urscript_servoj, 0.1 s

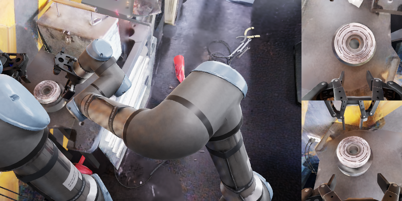R joints -41 -125 -93 -21 114 -34, 527 310 998, 1 62 -78, 100 -2 0, 88. L joints -51 -107 -101 -67 84 129, 524 470 997, 0 -14 -99, -100 0 0, 52. Camera 34 -36 1805, 48 -1 -88, 1 -100 2
servoj([-0.7234, -2.1895, -1.6147, -0.3666, 1.9839, -0.5899]) # right
rq_move(0) # right
servoj([-0.8870, -1.8659, -1.7683, -1.1654, 1.4660, 2.2564]) # left
rq_move(104) # left

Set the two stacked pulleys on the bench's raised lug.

servoj([-0.6994, -2.2134, -1.5567, -0.4367, 1.9602, -0.6052]) # right
rq_move(105) # left
